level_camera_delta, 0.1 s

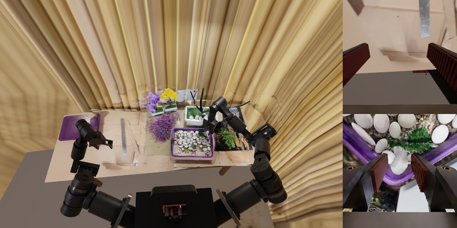R 255 1336 642, 3 100 3, -75 0 66, 38. L -480 1212 470, 3 100 1, 100 -3 4, 86. Camera 1385, -2 85 52, 100 2 0

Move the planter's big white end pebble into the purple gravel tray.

R500509500500500499502 L500500500500500500500
